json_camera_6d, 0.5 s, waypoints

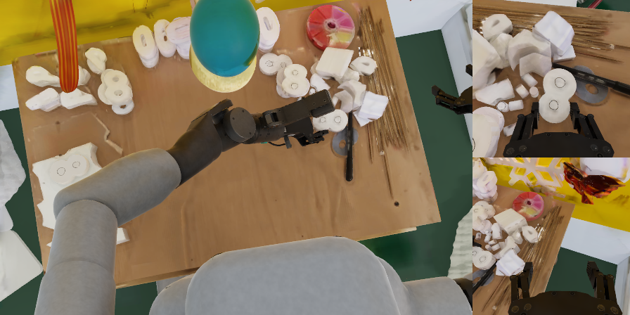R 410 -144 1121, -44 -58 68, 85 -51 11, 72. L 175 -75 1254, 71 -10 69, 28 95 -16, 42. Camera 1248, 0 -16 -99
{"right": {"position": [0.410, -0.144, 1.121], "rotation": [-0.282, -0.633, -0.721, 0.852, -0.510, 0.114], "gripper": 0.072}, "left": {"position": [0.175, -0.075, 1.254], "rotation": [0.640, -0.306, -0.705, 0.282, 0.947, -0.155], "gripper": 0.042}}

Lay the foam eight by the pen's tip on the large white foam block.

{"right": {"position": [0.410, -0.144, 1.121], "rotation": [-0.282, -0.633, -0.721, 0.852, -0.510, 0.114], "gripper": 0.072}, "left": {"position": [0.166, -0.078, 1.219], "rotation": [0.647, -0.306, -0.698, 0.282, 0.947, -0.154], "gripper": 0.031}}
